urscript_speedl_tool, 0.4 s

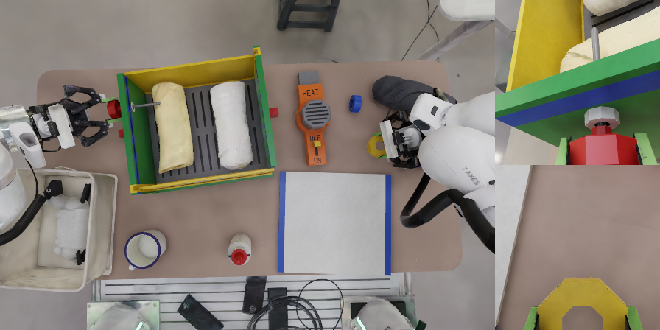R 345 784 94, -34 94 -7, -21 0 98, 57. L -322 696 172, 77 55 34, 14 37 -92, 43. Camera 845, -1 100 6, 100 1 0

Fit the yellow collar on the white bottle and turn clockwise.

speedl(in_tool([0.010, -0.001, -0.026, 0.00, 0.00, 0.00]), a=5) # right
rq_move(206) # right
speedl(in_tool([0.000, 0.000, 0.000, 0.00, 0.00, 0.00]), a=5) # left
rq_move(245) # left
